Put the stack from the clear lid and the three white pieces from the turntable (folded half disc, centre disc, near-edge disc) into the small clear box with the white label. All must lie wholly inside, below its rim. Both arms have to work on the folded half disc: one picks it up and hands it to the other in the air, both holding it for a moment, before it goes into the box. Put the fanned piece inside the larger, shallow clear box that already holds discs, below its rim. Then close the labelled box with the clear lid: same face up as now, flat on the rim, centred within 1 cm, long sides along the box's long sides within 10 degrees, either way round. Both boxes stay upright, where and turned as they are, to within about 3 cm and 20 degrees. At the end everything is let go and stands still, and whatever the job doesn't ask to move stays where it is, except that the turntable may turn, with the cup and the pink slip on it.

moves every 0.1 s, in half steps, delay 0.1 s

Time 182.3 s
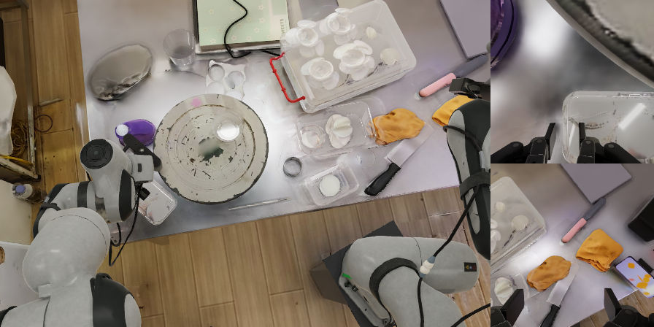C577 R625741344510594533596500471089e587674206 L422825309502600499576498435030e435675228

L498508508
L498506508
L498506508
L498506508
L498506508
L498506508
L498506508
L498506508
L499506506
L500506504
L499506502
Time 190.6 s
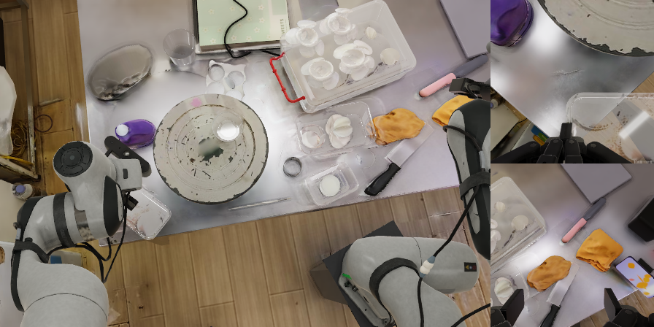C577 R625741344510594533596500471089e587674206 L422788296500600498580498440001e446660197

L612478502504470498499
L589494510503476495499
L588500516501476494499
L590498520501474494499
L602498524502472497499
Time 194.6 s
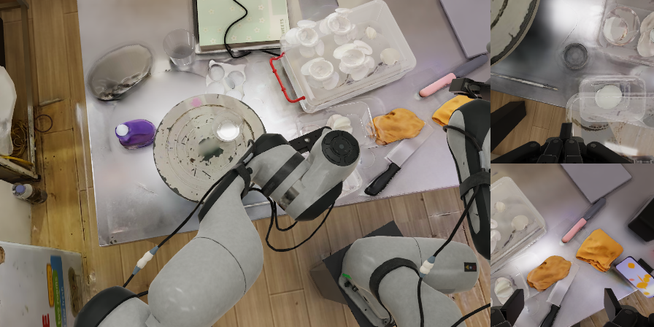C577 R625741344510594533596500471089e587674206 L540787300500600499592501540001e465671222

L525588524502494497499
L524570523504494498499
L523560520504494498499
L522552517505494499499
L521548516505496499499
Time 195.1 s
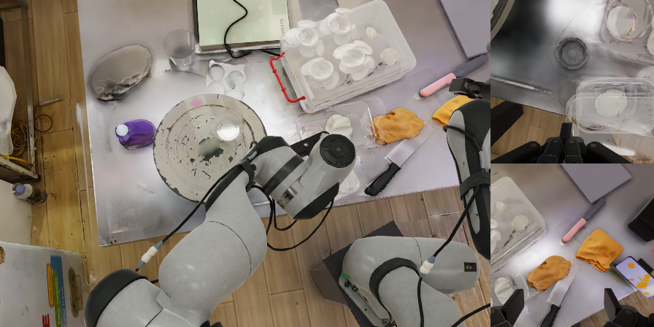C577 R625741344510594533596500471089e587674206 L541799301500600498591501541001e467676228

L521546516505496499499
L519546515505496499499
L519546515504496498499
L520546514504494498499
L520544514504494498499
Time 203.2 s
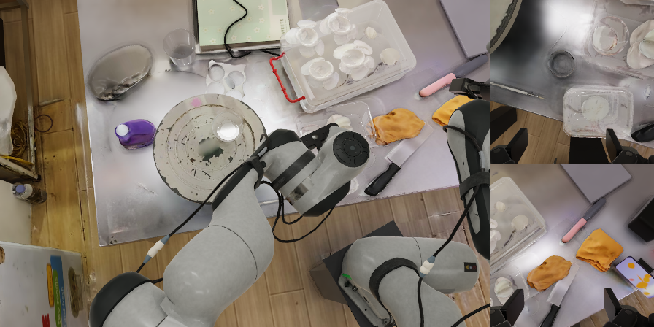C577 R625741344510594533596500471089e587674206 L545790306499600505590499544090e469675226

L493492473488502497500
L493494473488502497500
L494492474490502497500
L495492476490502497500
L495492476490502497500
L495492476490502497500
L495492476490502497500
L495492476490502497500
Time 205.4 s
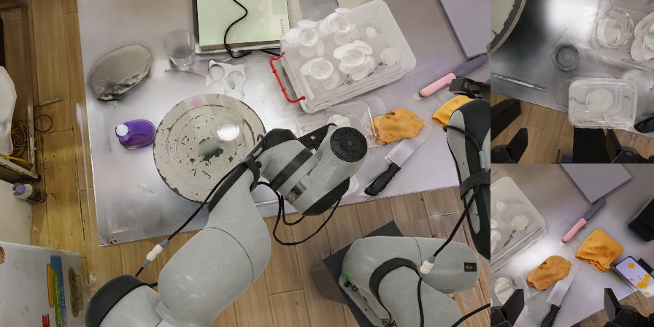C577 R625741344510594533596500471089e587674206 L544789303500600500590500543090e468674225

L496498495
L498498496
L498498496
L498498496
L498498496
L498500496
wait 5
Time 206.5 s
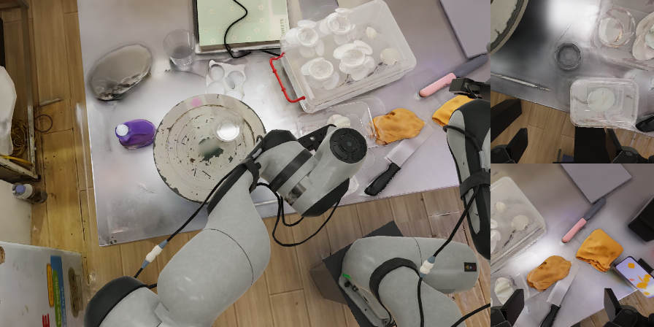C577 R625741344510594533596500471089e587674206 L544788303500600500590500543090e467674225

done
